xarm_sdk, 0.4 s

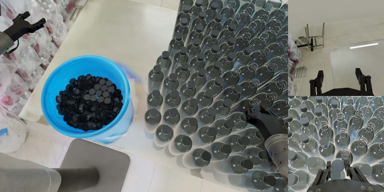R 421 -630 266, 78 10 -62, 12 -99 0, 29. L 574 222 231, 97 -15 -21, -15 -99 0, 72. Camera 169 -362 799, 34 12 -93, 29 -96 -1
right.set_servo_cartesian([420.6, -630.3, 265.7, -180.0, -51.6, 7.0])
right.set_gripper_position(338)
left.set_servo_cartesian([573.7, 222.1, 230.9, -179.9, -77.6, -8.8])
left.set_gripper_position(850)

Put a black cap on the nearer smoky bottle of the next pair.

right.set_servo_cartesian([421.6, -646.1, 265.9, -180.0, -51.6, 6.0])
right.set_gripper_position(166)
